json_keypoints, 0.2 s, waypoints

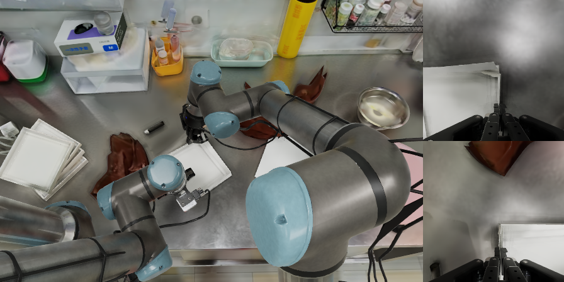R 476 135 32, -13 16 -98, -77 -64 -1, 4. L 316 159 26, 22 5 -97, -63 77 -10, 3. Camera 15 33 942, 45 3 -89, 9 -100 1
{"right": {"points": [491.5, 114.9, 149.6, 485.4, 142.3, 32.3, 466.8, 126.8, 32.1]}, "left": {"points": [288.9, 152.8, 143.1, 308.5, 167.9, 25.2, 323.1, 150.0, 27.6]}}

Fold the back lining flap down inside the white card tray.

{"right": {"points": [489.7, 114.4, 145.0, 484.3, 142.9, 27.7, 462.5, 124.8, 27.7]}, "left": {"points": [288.8, 152.8, 144.1, 309.5, 166.7, 26.3, 322.0, 151.2, 28.4]}}
